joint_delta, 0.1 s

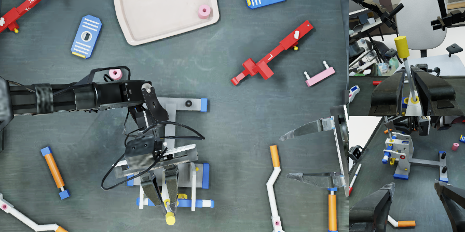R joints 7 -58 74 14 5 -13, -45 -209 185, -16 91 -39, 99 17 -1, 58. L joints 10 30 13 -92 86 140, -144 5 166, -97 -22 -1, -22 97 -13, 6. Camera 3 6 871, 3 -2 -100, 0 -100 2

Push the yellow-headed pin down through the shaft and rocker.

R500500500500500500501 L505505493495520509496
